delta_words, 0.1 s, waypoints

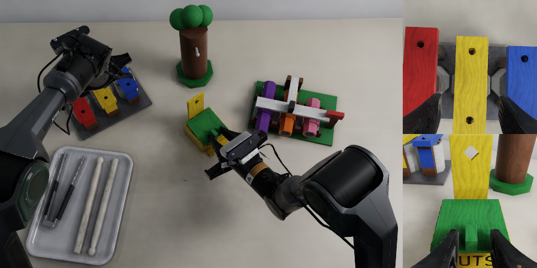R 39 795 355, -57 29 77, 80 0 60, 27. L -240 722 462, -21 92 34, 85 0 53, 51. Camera 856, 0 91 41, 100 0 0

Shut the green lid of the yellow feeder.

R right 10 up 15 near 15 tipnear 3 tipright 2 open 10 L right 1 down 1 cw 1 open 1
